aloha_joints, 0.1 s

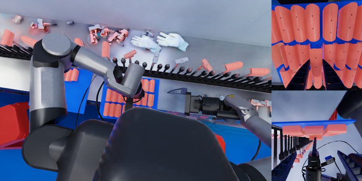R joints -42 -75 81 -90 10 -54 133, 240 -132 100, -8 91 -41, -100 -9 0, 99. L joints -82 44 -91 -120 -106 -70 -13, 232 64 62, -7 -1 -100, -12 99 0, 30. Camera 122 20 864, 18 4 -98, 23 -97 0
[-1.436, 0.776, -1.590, -2.097, -1.848, -1.221, -0.229, 0.29, -0.730, -1.301, 1.409, -1.575, 0.178, -0.947, 2.330, 0.97]

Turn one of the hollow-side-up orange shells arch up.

[-1.444, 0.760, -1.630, -2.075, -1.865, -1.189, -0.233, 0.25, -0.730, -1.301, 1.409, -1.575, 0.178, -0.947, 2.330, 0.98]
